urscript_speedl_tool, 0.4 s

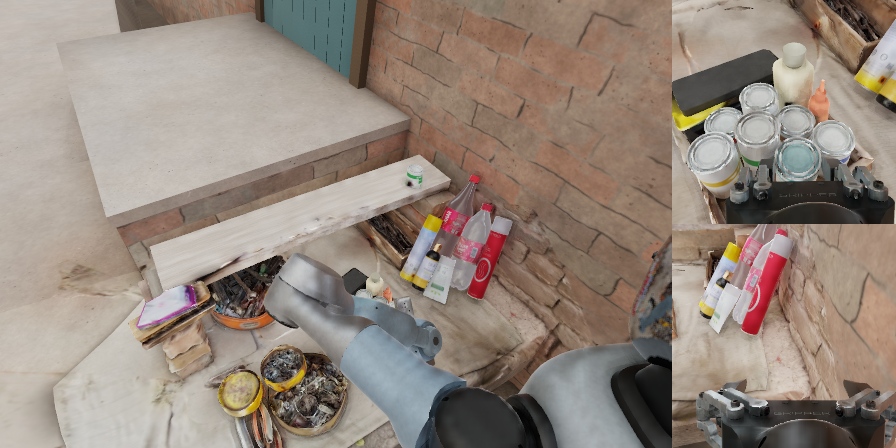R 690 867 502, -27 58 77, 94 0 33, 104. L 162 1025 660, -12 73 67, 98 -3 21, 49. Camera 1099, 1 69 72, 100 -1 0

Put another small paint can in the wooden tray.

speedl(in_tool([0.000, 0.000, 0.000, 0.00, 0.00, 0.00]), a=5) # right
rq_move(0) # right
speedl(in_tool([-0.015, 0.002, 0.017, 0.00, 0.00, 0.00]), a=5) # left
rq_move(163) # left
